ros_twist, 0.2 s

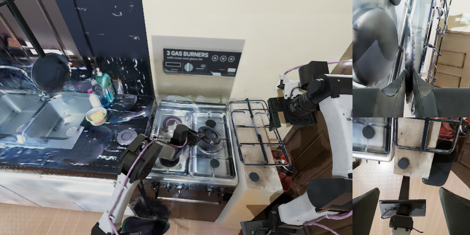R 273 -354 306, 43 0 -90, -1 -100 -1, 87. L 463 -109 29, 68 -63 -36, 17 -35 92, 9. Camera -114 51 821, 67 -3 -74, -8 -100 -3

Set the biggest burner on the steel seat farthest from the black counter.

right_twist: {linear: {x: 0.000, y: 0.000, z: 0.000}, angular: {x: 0.00, y: 0.00, z: 0.00}}
right_gripper: {position: 0.087}
left_twist: {linear: {x: 0.021, y: -0.038, z: -0.067}, angular: {x: -0.02, y: -0.01, z: 0.00}}
left_gripper: {position: 0.000}
